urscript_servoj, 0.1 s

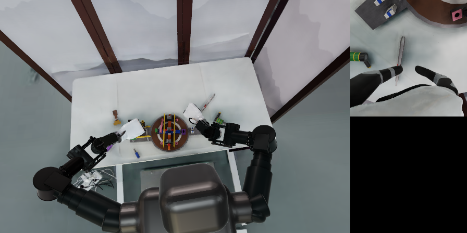R joints 76 -22 -11 86 -114 12 -29, 483 -97 108, 30 -23 -93, 54 84 -3, 18, tips -29 133 182, -35 168 191, -34 130 137, -57 133 135, -75 133 133. L joints -82 61 16 -101 109 12 -15, 373 183 174, -1 -15 -99, 29 -95 14, 20, tips 46 131 180, 53 167 189, 48 129 136, 70 130 131, 89 132 128. Camera 40 19 1244, 36 -2 -93, -8 -100 -2
servoj([1.3191, -0.3805, -0.1866, 1.4942, -1.9862, 0.2020, -0.5047]) # right
rq_move(205) # right
set_thumb([-0.029, 0.133, 0.182]) # right
set_index([-0.035, 0.168, 0.191]) # right
set_middle([-0.034, 0.130, 0.137]) # right
set_ring([-0.057, 0.133, 0.135]) # right
set_little([-0.075, 0.133, 0.133]) # right
servoj([-1.4292, 1.0603, 0.2806, -1.7632, 1.8954, 0.2017, -0.2593]) # left
rq_move(200) # left
set_thumb([0.046, 0.131, 0.180]) # left
set_index([0.053, 0.167, 0.189]) # left
set_middle([0.048, 0.129, 0.136]) # left
set_ring([0.070, 0.130, 0.131]) # left
set_little([0.089, 0.132, 0.128]) # left

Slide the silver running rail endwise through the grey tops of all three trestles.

servoj([1.2672, -0.3772, -0.1607, 1.4614, -2.0345, 0.2052, -0.5163]) # right
rq_move(208) # right
set_thumb([-0.029, 0.134, 0.182]) # right
rq_move(191) # left
set_thumb([0.046, 0.132, 0.180]) # left
set_index([0.053, 0.166, 0.189]) # left
set_ring([0.069, 0.130, 0.131]) # left
